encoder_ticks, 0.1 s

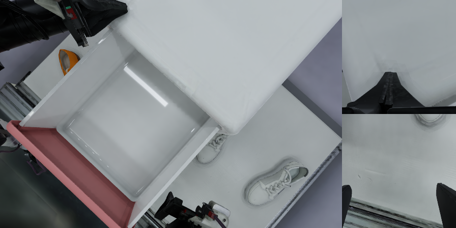R joints 27 64 77 -60 1 17, 243 -175 277, 61 28 -74, 22 -96 -18, 86. L joints -9 101 137 -44 14 4, 457 192 508, 90 -40 -15, -41 -91 -2, 0. Camera 364 -12 870, 4 4 -100, 68 -74 0
2350,2780,2929,1362,2062,2241,86,1941,3196,3604,1545,2212,2091,0

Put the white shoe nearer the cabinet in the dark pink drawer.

2298,2838,2962,1398,2028,2199,86,1945,3209,3591,1511,2216,2089,0
